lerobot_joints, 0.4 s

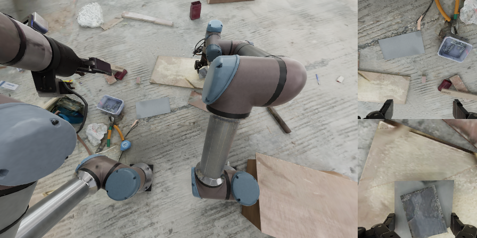R joints 87 -49 78 -118 -90 -15, 726 -145 40, 0 0 -100, -21 98 0, 83. L joints 71 -127 112 -102 -80 -16, 371 303 422, 48 1 -88, -1 100 1, 88. Camera 95 12 737, 34 2 -94, 3 -100 -1
{"right_j1.pos": 87.1, "right_j2.pos": -49.2, "right_j3.pos": 77.8, "right_j4.pos": -117.9, "right_j5.pos": -89.9, "right_j6.pos": -14.6, "right_grip.pos": 95, "left_j1.pos": 71.2, "left_j2.pos": -127.2, "left_j3.pos": 112.0, "left_j4.pos": -101.8, "left_j5.pos": -80.5, "left_j6.pos": -16.1, "left_grip.pos": 100}

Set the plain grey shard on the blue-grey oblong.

{"right_j1.pos": 92.3, "right_j2.pos": -55.0, "right_j3.pos": 84.7, "right_j4.pos": -119.0, "right_j5.pos": -89.9, "right_j6.pos": -9.4, "right_grip.pos": 92, "left_j1.pos": 71.2, "left_j2.pos": -127.2, "left_j3.pos": 112.0, "left_j4.pos": -101.8, "left_j5.pos": -80.5, "left_j6.pos": -16.1, "left_grip.pos": 100}
